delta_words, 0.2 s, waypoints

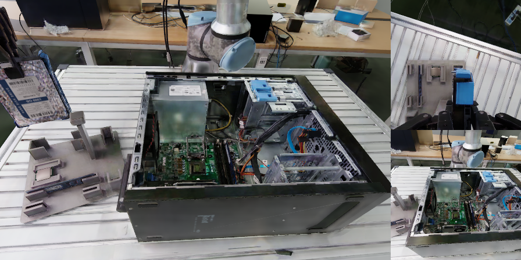R -324 222 365, 0 100 0, -39 0 92, 27. Camera 468, 4 71 71, 100 -6 0

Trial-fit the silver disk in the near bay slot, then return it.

R up 26 tipaway 0 close 27
